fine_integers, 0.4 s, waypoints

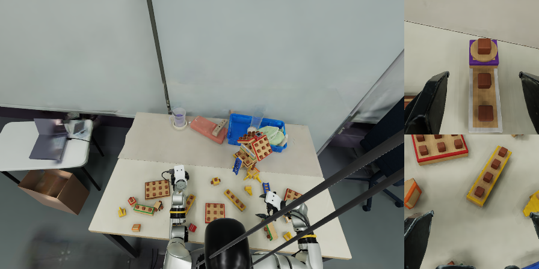R 262 -204 116, 29 67 -68, 94 -32 9, 82. L 442 180 71, 84 17 -51, 19 -98 0, 56. Camera -103 78 1016, 66 -1 -75, 2 -100 3
26193,-20445,11643,-20497,-15366,-9762,8180,44246,18027,7111,-26387,-2549,-14929,5616

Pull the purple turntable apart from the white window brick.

26193,-20443,11647,-20496,-15367,-9763,8180,45556,18025,6324,-26428,-2472,-15135,5578
